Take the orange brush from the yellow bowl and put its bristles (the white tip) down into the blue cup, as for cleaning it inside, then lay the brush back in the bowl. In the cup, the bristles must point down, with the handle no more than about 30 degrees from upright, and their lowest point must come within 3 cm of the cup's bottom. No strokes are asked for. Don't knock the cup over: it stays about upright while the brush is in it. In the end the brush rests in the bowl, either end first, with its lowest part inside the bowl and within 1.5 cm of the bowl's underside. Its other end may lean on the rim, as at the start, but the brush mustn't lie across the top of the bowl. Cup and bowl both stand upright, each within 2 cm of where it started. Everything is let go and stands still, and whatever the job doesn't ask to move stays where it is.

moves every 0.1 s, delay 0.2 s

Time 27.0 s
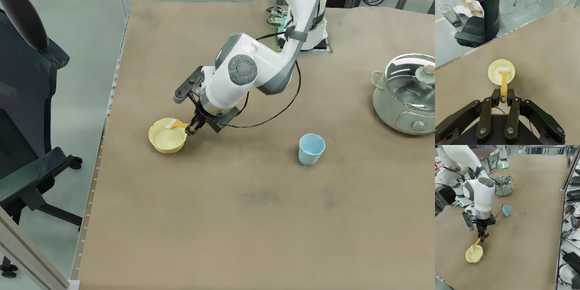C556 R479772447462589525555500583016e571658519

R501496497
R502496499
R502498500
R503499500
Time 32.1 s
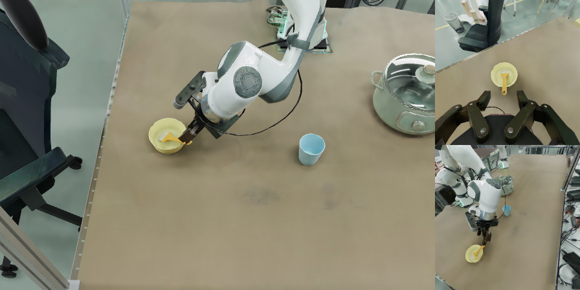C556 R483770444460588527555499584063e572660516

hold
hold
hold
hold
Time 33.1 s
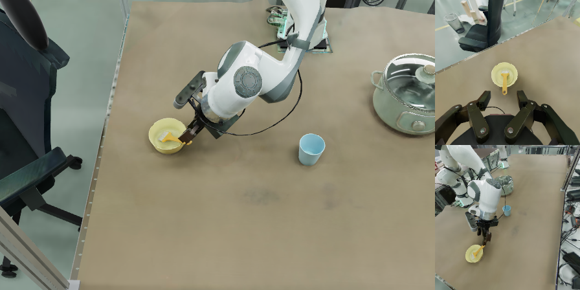C556 R483770444460588527555500583063e572659516

done
